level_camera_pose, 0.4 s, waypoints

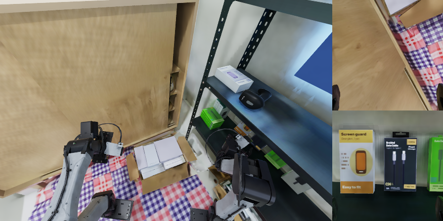R 476 678 371, 86 11 50, 50 0 -86, 97. L -280 640 312, 1 89 46, -9 46 -88, 98. Camera 1214, 2 74 67, 100 -3 0
R619669343586511550550500414097 L430660328501589546491546412098

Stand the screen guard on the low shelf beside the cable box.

R615671329590516541542498409098 L430660328502589545491545411098
